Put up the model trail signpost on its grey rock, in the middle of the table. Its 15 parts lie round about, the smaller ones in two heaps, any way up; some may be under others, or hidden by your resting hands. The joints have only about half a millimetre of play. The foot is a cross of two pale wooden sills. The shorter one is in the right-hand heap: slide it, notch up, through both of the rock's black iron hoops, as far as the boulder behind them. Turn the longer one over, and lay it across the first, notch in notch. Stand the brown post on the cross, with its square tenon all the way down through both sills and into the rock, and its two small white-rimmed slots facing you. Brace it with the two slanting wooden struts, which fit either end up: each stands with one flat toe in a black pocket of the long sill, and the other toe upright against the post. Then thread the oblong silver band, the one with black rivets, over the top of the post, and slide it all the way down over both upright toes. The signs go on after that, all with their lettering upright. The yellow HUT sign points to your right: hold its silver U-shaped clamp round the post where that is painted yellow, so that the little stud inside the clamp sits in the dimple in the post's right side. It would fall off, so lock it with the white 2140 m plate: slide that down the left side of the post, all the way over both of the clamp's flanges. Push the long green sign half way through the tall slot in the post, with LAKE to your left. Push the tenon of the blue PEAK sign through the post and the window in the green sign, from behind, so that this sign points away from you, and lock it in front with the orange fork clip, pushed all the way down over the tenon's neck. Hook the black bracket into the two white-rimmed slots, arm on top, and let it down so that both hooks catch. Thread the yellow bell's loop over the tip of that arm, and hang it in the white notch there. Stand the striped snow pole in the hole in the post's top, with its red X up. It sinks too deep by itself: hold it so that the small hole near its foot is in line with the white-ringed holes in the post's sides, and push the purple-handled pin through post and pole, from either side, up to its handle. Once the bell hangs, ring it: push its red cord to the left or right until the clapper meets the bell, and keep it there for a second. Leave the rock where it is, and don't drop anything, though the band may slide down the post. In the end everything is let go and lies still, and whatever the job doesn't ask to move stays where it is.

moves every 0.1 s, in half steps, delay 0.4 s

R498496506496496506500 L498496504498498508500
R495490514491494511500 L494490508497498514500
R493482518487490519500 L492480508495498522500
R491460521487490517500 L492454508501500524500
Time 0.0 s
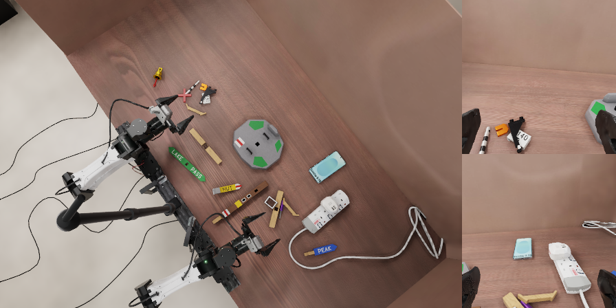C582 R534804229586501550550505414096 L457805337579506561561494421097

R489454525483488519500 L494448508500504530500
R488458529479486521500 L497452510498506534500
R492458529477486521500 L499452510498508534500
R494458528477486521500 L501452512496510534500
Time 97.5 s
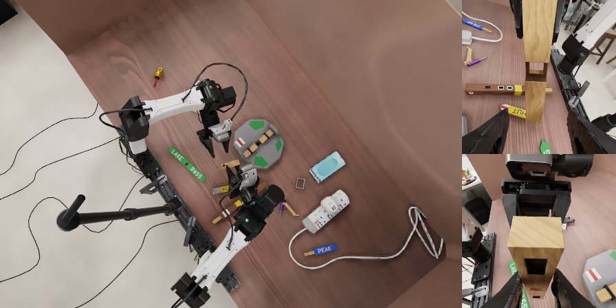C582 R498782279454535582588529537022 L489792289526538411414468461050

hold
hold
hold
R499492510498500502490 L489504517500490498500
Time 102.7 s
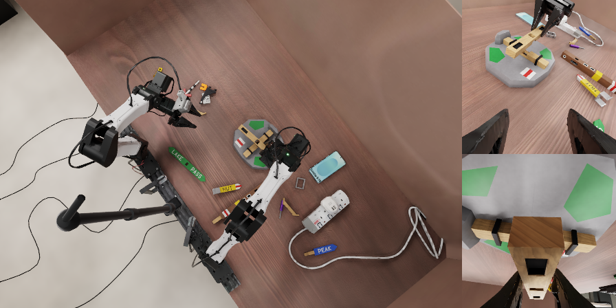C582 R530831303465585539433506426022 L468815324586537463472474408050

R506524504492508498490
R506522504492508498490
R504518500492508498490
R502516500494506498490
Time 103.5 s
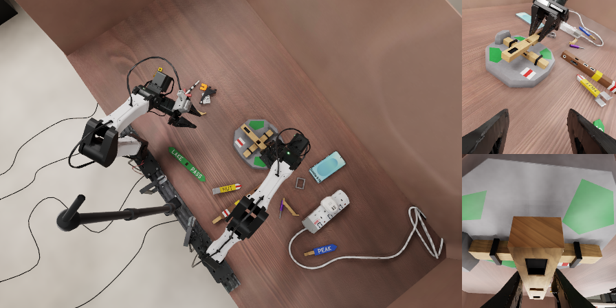C582 R531835303466586537428501431022 L468815324586537463472474408050

R498512496494504500490
R498510496
R498510496
R500508498
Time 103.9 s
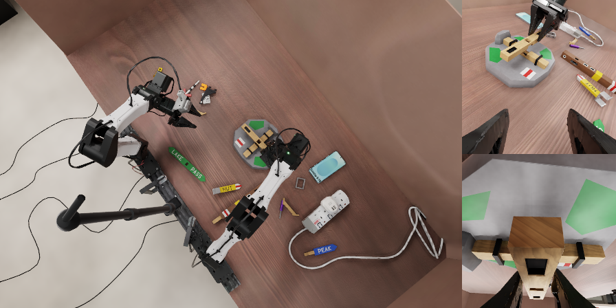C582 R531835303466586538427501432022 L468815324586537463472474408050

hold
hold
hold
hold
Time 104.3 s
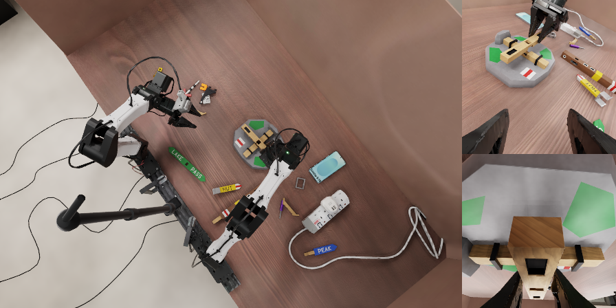C582 R531836303467587536426500433022 L468815324586537463472474408050

R500502502
R500506502
R500508502
R498510500
R498508500
R498506500
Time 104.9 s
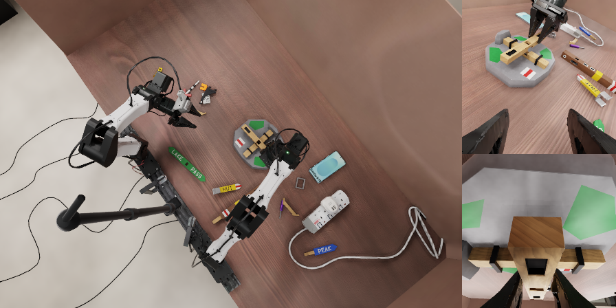C582 R531837303467587536426500433022 L468815324585537463472474408050

R498504500
R498504500
R498504500
hold
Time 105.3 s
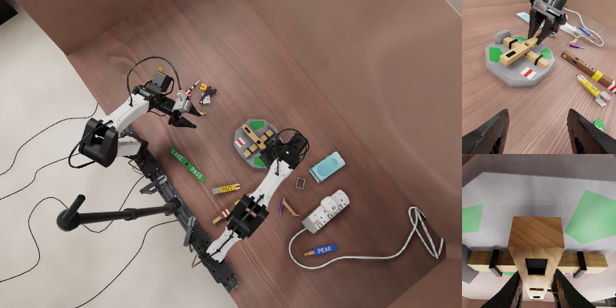C582 R531838303467587536426500433022 L468815324585537463472474408050

R498504500
hold
R500504500
R500504500
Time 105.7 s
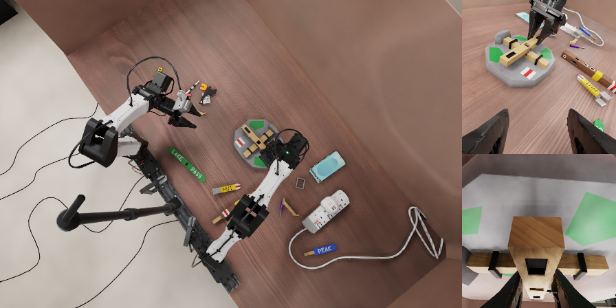C582 R531839303467587536426500433022 L468815324585537463472474408050

hold
hold
R500502500
hold
R500504500
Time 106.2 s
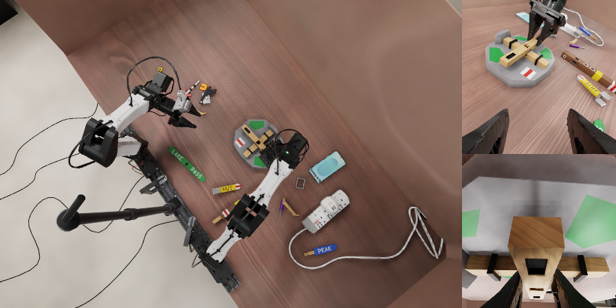C582 R531839303467587536426500433022 L468815324585537463472474408050

R500504500
R500504500
R500506500
hold
hold
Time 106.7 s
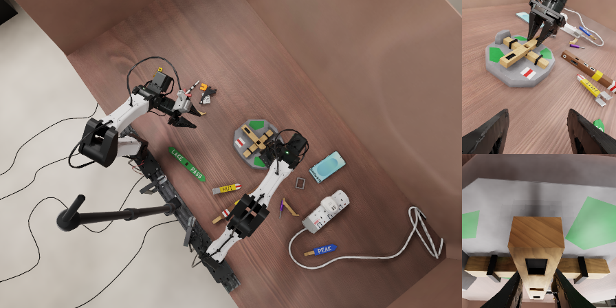C582 R531840303467587536426500433022 L468815324585537463472474408050

hold
hold
hold
R502500498
